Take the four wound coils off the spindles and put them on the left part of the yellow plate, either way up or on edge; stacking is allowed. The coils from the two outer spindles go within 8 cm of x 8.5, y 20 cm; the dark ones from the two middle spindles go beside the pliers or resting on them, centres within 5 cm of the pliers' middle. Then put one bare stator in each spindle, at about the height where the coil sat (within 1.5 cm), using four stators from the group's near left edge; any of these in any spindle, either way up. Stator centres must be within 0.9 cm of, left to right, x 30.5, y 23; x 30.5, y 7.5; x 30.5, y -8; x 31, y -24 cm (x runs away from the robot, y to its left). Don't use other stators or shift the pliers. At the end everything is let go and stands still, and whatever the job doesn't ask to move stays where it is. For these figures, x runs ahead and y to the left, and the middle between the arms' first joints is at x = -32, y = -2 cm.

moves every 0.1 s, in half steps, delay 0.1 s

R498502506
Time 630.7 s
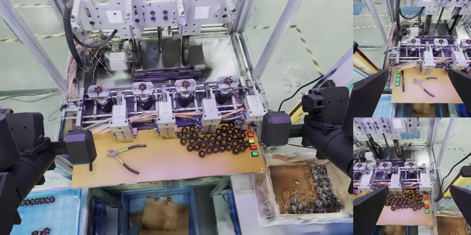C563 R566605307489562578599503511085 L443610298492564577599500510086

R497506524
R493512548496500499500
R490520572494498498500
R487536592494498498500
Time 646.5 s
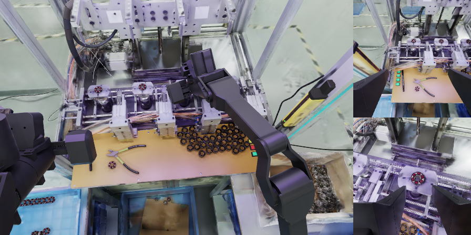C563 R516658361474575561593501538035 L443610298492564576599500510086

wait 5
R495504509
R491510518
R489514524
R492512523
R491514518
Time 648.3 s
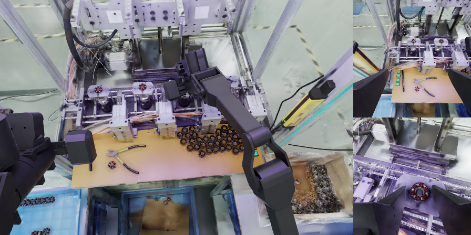C563 R513665368474575561592501538032 L443610298492564576599500510086

R501504498500500500488
R500502500500500500488
R502502501500502500488
R502502499498502499488
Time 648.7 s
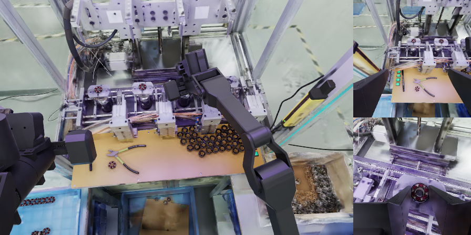C563 R513665368474575561592501538021 L443610298492564576599500510086

R501492498498500499488
R500478500500500500488
R502470494500500500489
R503468490502500501504
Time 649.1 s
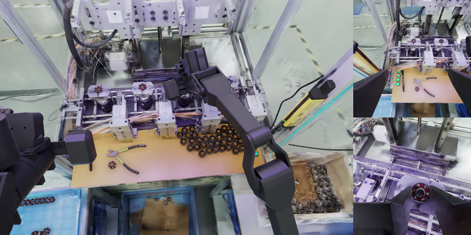C563 R513663368474575560592501538019 L443610298492564576599500510086

R506468487
R506470487
R505470489
R505470489
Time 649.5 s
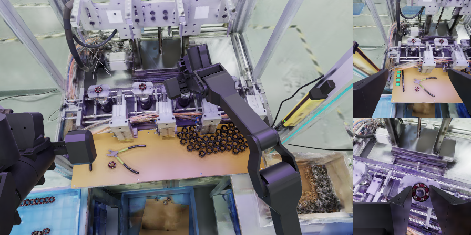C563 R514657365474575561592501538020 L443610298492564576599500510086

R506474487
R504484493
R501492498
hold
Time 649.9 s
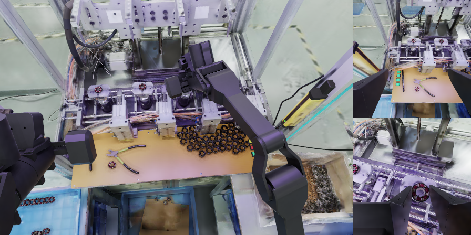C563 R515654364474575561592501538020 L443610298492564576599500510086

hold
R499496502
R499496502
hold
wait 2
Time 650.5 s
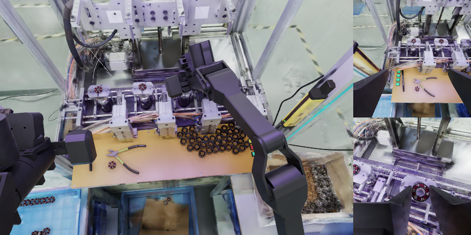C563 R515654364474575561592501538020 L443610298492564576599500510086

R480502488498496499500
R431504456500486500500
R371512412500472500500
R328520365500460500500
R316522331500454500500
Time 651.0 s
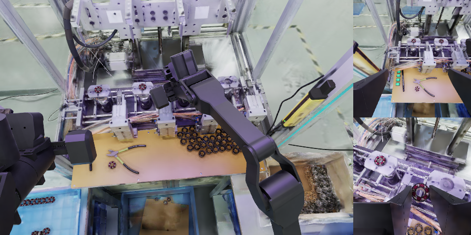C563 R493655348464575556585501553020 L443610298492564576599500510086

R332524312498454499500
R362522315498458499500
R402518344500466500500
R447512400500478500500
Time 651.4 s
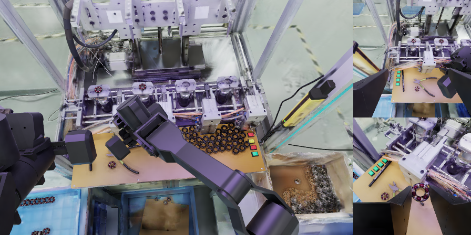C563 R465659313449575542565502576020 L443610298492564576599500510086

R480504461500492500500
R498500493
hold
hold
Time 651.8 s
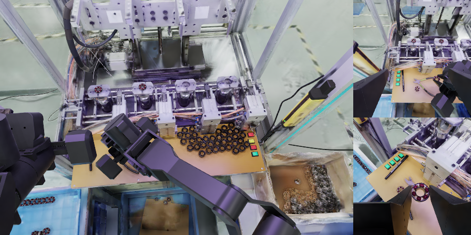C563 R463660308448575540563502578020 L443610298492564576599500510086

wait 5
R498512501
R495522503
R495532505
R496532505
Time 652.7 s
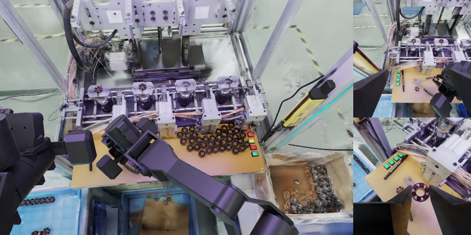C563 R462663308448575541563502578020 L443610298492564576599500510086

R495530505
R495530505
R497522503
R497522503
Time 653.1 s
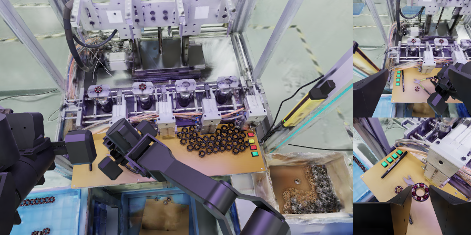C563 R461669309448575541563502578020 L443610298492564576599500510086

R495526503
R495532503
R495534503
R496530505
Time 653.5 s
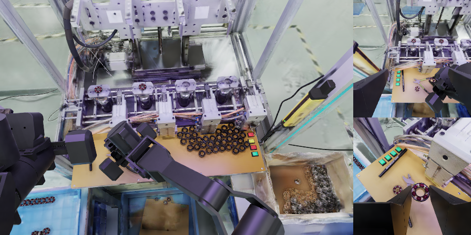C563 R461674310448575541563502578020 L443610298492564576599500510086

R496532505
R497524503
R497524503
R495526503
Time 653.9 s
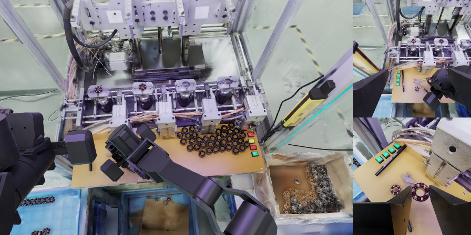C563 R460679310448575541563502578020 L443610298492564576599500510086

R496532505
R495530505
R493528504
R495528505
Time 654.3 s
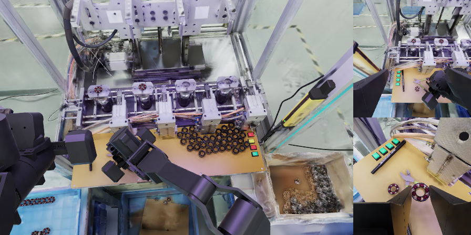C563 R459685311448575541563502578020 L443610298492564576599500510086

R497522503
R498522501
R497524503
R497530503
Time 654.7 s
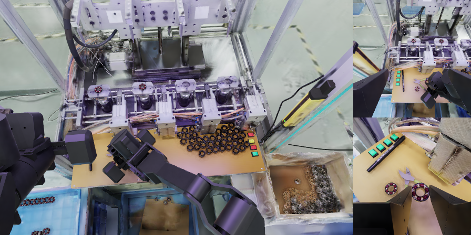C563 R459691311448575541563502578020 L443610298492564576599500510086

R498530501
R497530503
R495528503
R498522501
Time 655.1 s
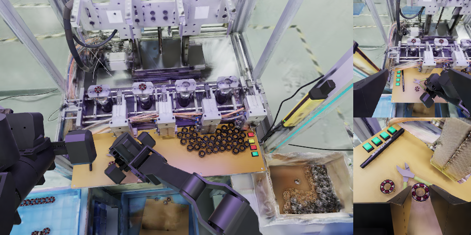C563 R458697311448575540563502578020 L443610298492564576599500510086

R498520501
R498522501
R501518502
R502512501
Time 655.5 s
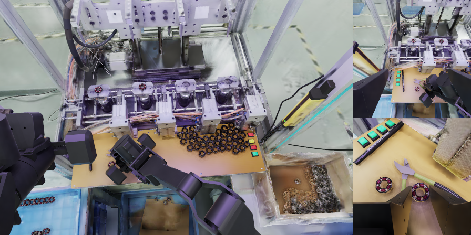C563 R458700311448575540563502578020 L443610298492564576599500510086

R500506500502500501516
R500504500502498501516
R500502500500498500510
hold
